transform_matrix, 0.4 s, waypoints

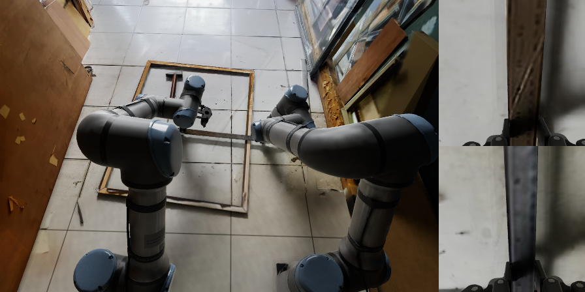R 587 -218 27, 2 25 -97, -100 9 0, 26. L 622 149 28, 3 26 -97, -100 9 0, 31. Camera -108 -19 1023, 55 0 -84, 2 -100 2
right matrix: -0.088 -0.996 0.019 0.587 -0.963 0.090 0.254 -0.218 -0.255 0.004 -0.967 0.027; gripper: 0.026
left matrix: -0.088 -0.996 0.025 0.622 -0.962 0.092 0.255 0.149 -0.257 -0.002 -0.967 0.028; gripper: 0.031

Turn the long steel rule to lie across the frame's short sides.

right matrix: -0.089 -0.996 0.020 0.588 -0.963 0.091 0.252 -0.218 -0.253 0.003 -0.967 0.039; gripper: 0.000
left matrix: -0.088 -0.996 0.026 0.622 -0.963 0.091 0.255 0.150 -0.257 -0.003 -0.966 0.040; gripper: 0.000
